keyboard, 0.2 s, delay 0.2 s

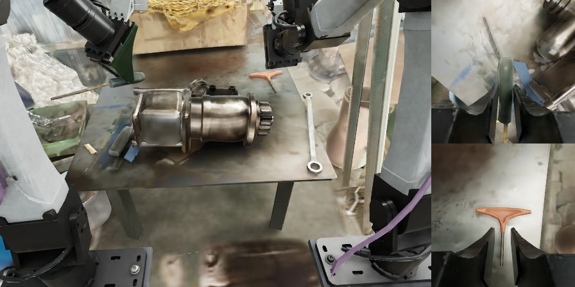R 139 367 689, -17 52 84, 98 0 20, 21. L -201 315 554, 41 83 39, 78 -10 -61, 20. Camera 428, -2 69 73, 100 2 0

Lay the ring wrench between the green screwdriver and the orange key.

R> d5 f5 s23 k4 e2 z6 L> d21 r1 w9 k1 q5 j1 x20
